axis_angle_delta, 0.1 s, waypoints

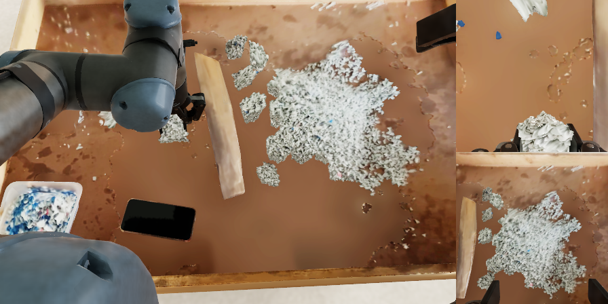R 380 -307 433, 49 0 -87, 1 -100 1, 88. L 474 72 103, -1 0 -100, 10 -100 -1, 46. Camera 67 6 767, 46 -6 -89, -7 -100 3

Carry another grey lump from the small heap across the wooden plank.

right gripper: 8.8
left position: -6.7 -9.6 0.0; rotation: 0.00 -0.06 1.00 9.3; gripper: 0.6
